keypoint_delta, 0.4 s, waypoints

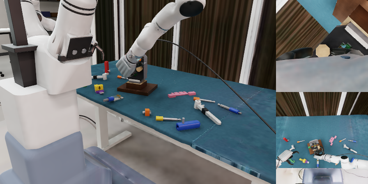R 5 249 989, 63 32 71, -67 67 30, 33, tips -10 96 122, -26 122 149, -24 69 86, -40 74 73, -55 78 62. L -234 223 1058, 22 87 -45, 90 0 44, 101, tips -10 68 142, 0 158 149, 10 72 83, 28 75 80, 45 79 71. Camera 377, 0 35 94, 100 0 0

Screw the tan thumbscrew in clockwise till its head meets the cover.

R486519506509439497541481482t500500500i500500500 L500500500505500502495500497t500500500i500499500
